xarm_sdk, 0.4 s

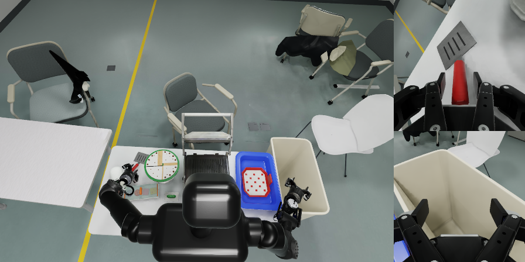R 374 -610 151, 72 -54 -44, -60 -80 -1, 87. L 432 455 48, 74 0 -67, -54 -59 -60, 45. Camera -135 25 1423, 55 2 -84, 7 -100 2
right.set_servo_cartesian([374.3, -609.6, 150.6, -179.1, -64.0, -38.0])
right.set_gripper_position(841)
left.set_servo_cartesian([432.0, 455.2, 48.2, -138.0, -26.0, -64.0])
left.set_gripper_position(433)

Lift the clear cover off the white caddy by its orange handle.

right.set_servo_cartesian([374.5, -609.6, 150.7, -179.0, -64.0, -38.1])
right.set_gripper_position(850)
left.set_servo_cartesian([398.3, 451.8, 83.4, -140.1, -25.4, -65.0])
left.set_gripper_position(638)
